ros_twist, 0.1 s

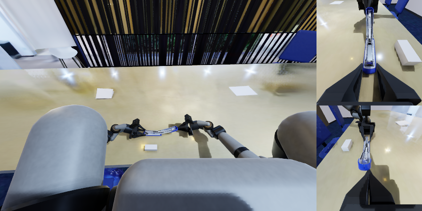R 447 -69 48, 1 92 -38, 100 -1 1, 0. L 437 156 16, 2 -89 -46, -100 -1 -1, 33. Base. Camera 65 60 672, 69 0 -72, 0 -100 0

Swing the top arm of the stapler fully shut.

right_twist: {linear: {x: 0.010, y: 0.062, z: 0.132}, angular: {x: -0.13, y: -0.03, z: 0.02}}
right_gripper: {position: 0.000}
left_twist: {linear: {x: 0.000, y: 0.000, z: 0.000}, angular: {x: 0.00, y: 0.00, z: 0.00}}
left_gripper: {position: 0.000}
cmd_vel: {linear: {x: 0.000, y: 0.000}, angular: {z: 0.00}}
